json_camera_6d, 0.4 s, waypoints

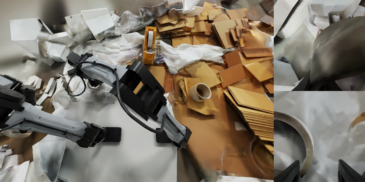R -208 -66 584, -9 8 99, 88 -46 11, 46. L -525 180 447, -18 98 9, -70 -20 69, 13. Camera 561, -1 -32 -95
{"right": {"position": [-0.208, -0.066, 0.584], "rotation": [-0.465, -0.885, 0.026, 0.881, -0.460, 0.113], "gripper": 0.046}, "left": {"position": [-0.525, 0.180, 0.447], "rotation": [-0.689, -0.059, -0.722, -0.701, -0.197, 0.685], "gripper": 0.013}}

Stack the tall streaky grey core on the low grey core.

{"right": {"position": [-0.061, -0.053, 0.503], "rotation": [-0.245, -0.969, -0.036, 0.966, -0.247, 0.073], "gripper": 0.046}, "left": {"position": [-0.454, 0.103, 0.424], "rotation": [-0.881, 0.093, -0.465, -0.451, -0.466, 0.761], "gripper": 0.000}}
